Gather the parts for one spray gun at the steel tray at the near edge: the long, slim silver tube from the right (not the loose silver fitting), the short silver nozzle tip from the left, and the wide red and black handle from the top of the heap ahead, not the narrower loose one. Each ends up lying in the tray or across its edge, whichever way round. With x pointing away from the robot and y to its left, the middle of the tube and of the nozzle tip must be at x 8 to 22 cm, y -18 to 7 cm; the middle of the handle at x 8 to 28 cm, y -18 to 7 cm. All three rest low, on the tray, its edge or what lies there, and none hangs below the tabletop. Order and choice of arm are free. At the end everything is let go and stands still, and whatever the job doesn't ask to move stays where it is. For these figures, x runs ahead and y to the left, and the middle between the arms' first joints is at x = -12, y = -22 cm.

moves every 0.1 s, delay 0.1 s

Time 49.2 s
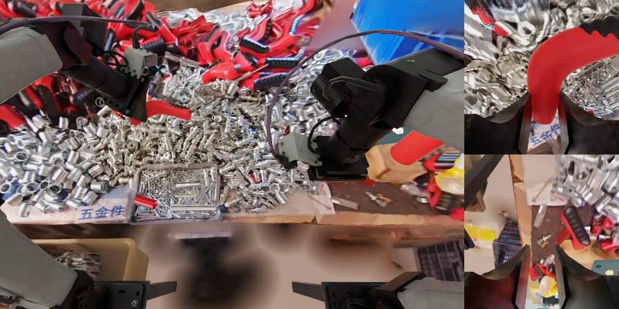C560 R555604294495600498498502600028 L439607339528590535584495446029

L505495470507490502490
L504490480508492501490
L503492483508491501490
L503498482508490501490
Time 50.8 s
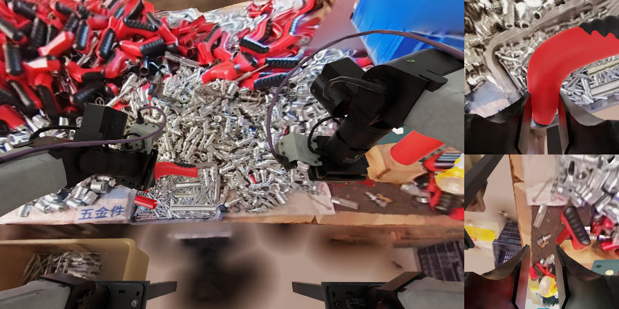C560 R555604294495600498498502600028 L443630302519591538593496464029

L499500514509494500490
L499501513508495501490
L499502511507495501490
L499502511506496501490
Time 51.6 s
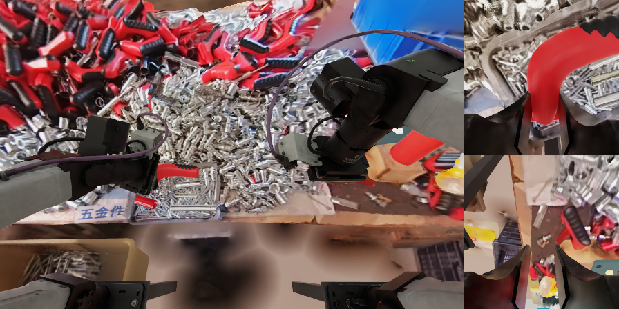C560 R555604294495600498498502600028 L443634303519588543594497466029

L498501509503496502490
L498500509503496502490
L499499508503496502490
L499500508503497502490
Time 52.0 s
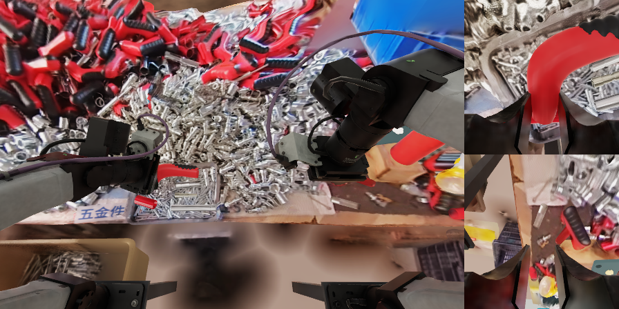C560 R555604294495600498498502600028 L443634303518588544594498467029

L499500507502497501490
L498500505
L499499503
L499498502
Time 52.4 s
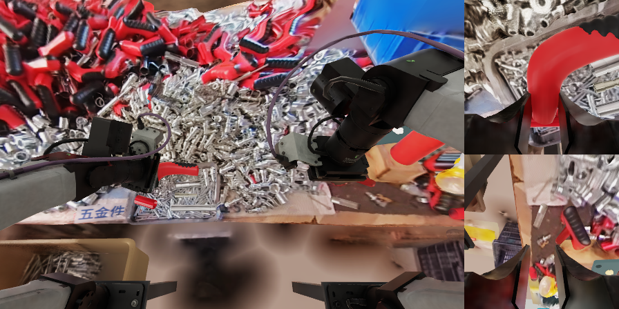C560 R555604294495600498498502600028 L443635305516588545595499469029

L500499501
L500499501
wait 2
L500502501
L499504502500498500490
L499506502
L498509501
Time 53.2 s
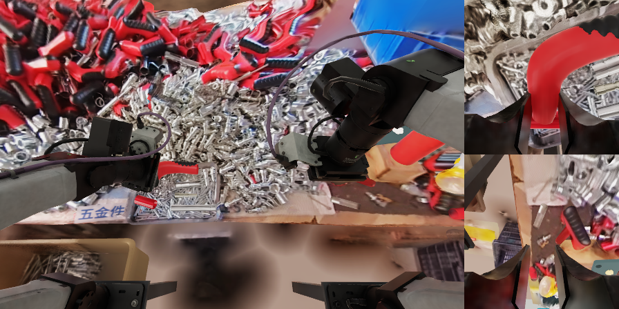C560 R555604294495600498498502600028 L443635305515588546595499470029

L498510501
L498510499500498500490
L498511498
L498512497
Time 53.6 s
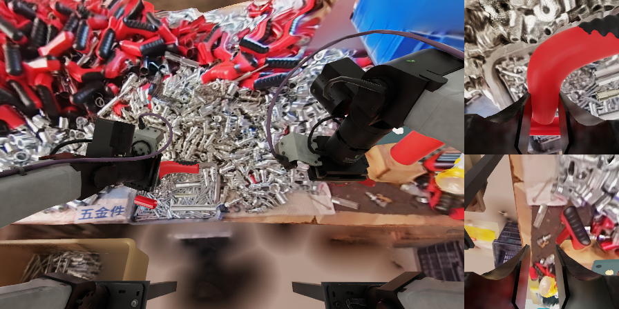C560 R555604294495600498498502600028 L443637306515587546596499471029

L499511498
L499509497
L499507498
L498507498
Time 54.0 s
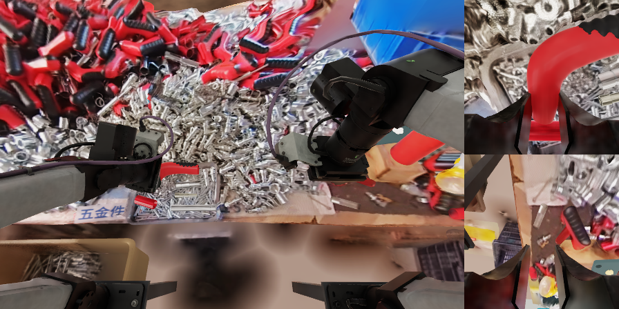C560 R555604294495600498498502600028 L443639306515587547596499471029

L498508497
L498507495499500501517
L498505496499500501517
L499504496499500500516
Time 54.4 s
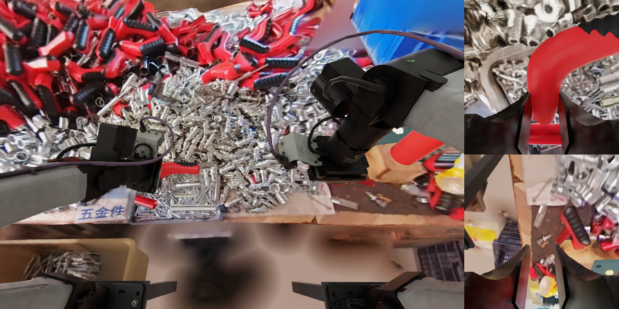C560 R555604294495600498498502600028 L443640307515587547596499471044

L498504495
L498504494
L498504494
L499503496
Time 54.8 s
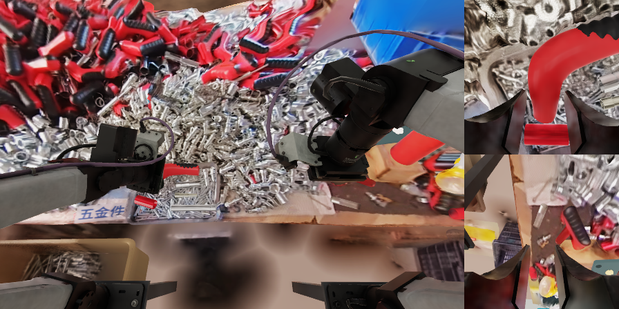C560 R555604294495600498498502600028 L443640306515587547596499471045

L499501498
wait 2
L499491499
L500481499
L500465499
L501449502
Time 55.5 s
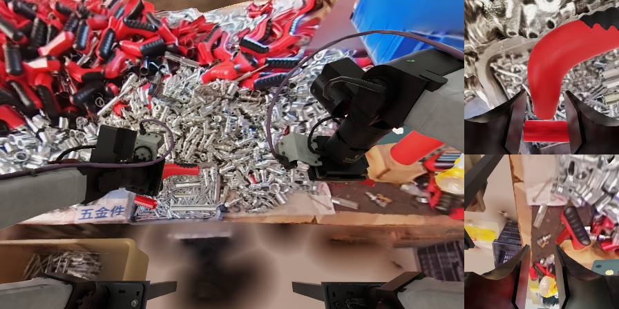C560 R555604294495600498498502600028 L442639304514588545596499472045

L500436503
L497435496
L494437488
L492438483496501501500
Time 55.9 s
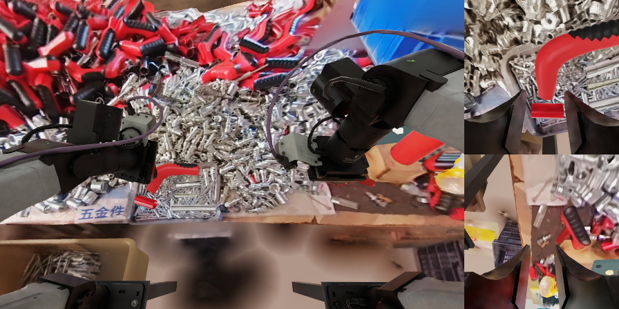C560 R555604294495600498498502600028 L442620308515585550596500473045

L493445482495501501500
L494453482496502501500
L496470483496502501500
L498483486496502501500
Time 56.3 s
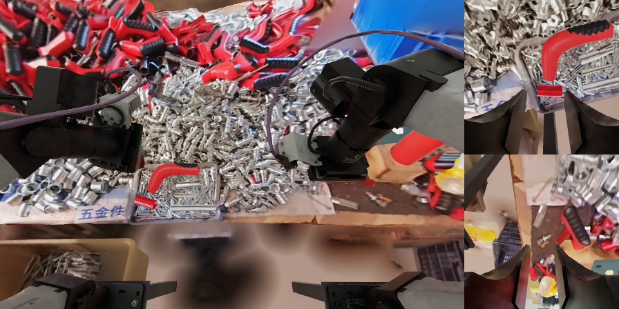C560 R555604294495600498498502600028 L440606306513586548596500474045

L499489489498502501500
L500489494
L501487498
L501487499
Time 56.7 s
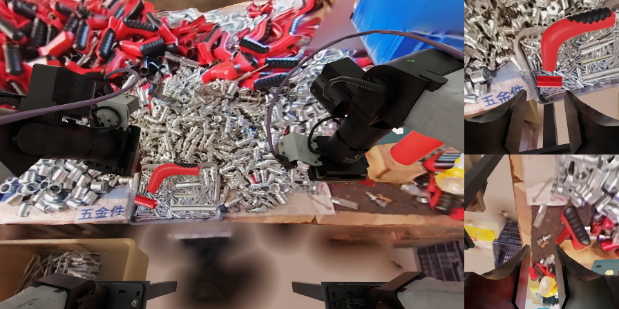C560 R555604294495600498498502600028 L440606303513588545596500474045

L501488500
L501491500
L501496499
hold
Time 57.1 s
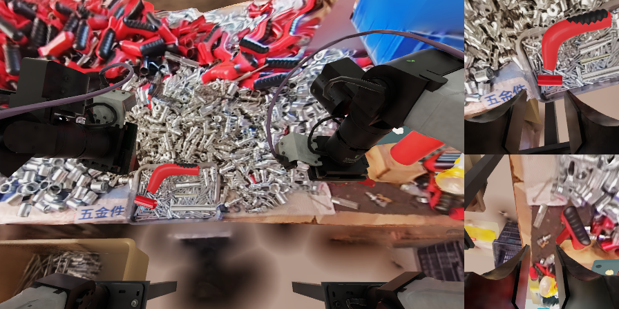C560 R555604294495600498498502600028 L440603303513587547596500472045

hold
hold
hold
hold
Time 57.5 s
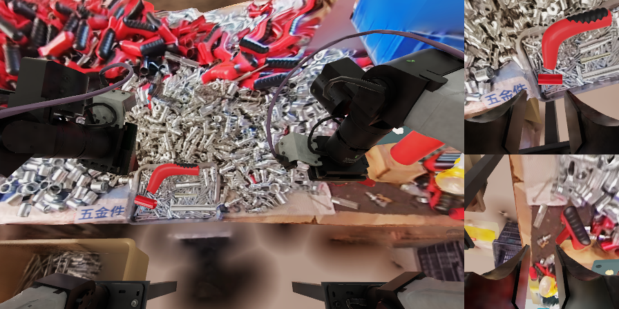C560 R555604294495600498498502600028 L440603303513588546596500472045

hold
hold
hold
hold
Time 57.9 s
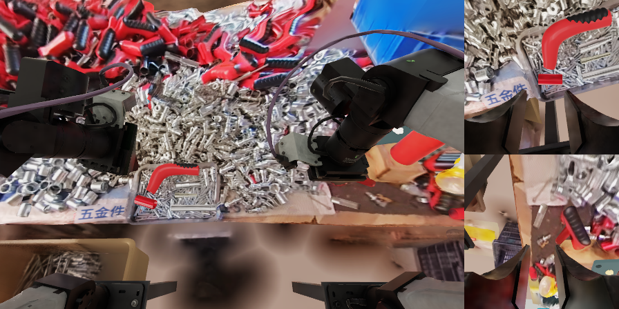C560 R555604294495600498498502600028 L440603303513588546596500472045

hold
hold
hold
hold
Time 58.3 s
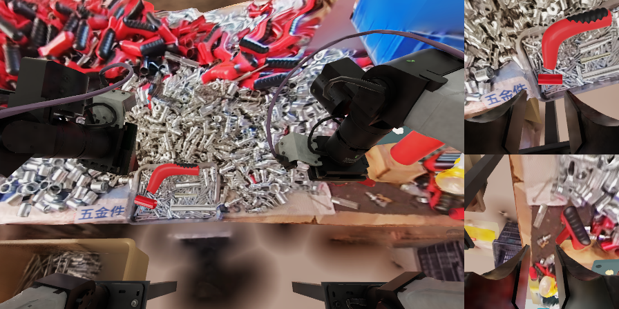C560 R555604294495600498498502600028 L440603303513588546596500472045

hold
hold
hold
hold
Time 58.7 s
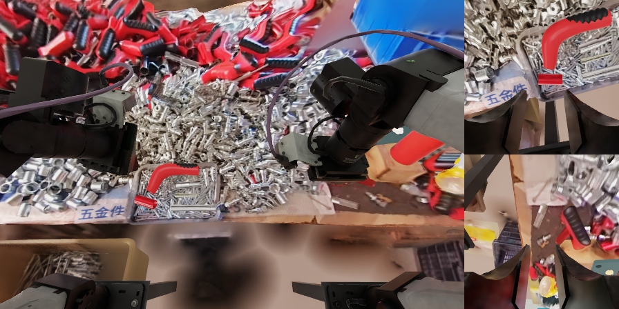C560 R555604294495600498498502600028 L440603303513588546596500472045

done
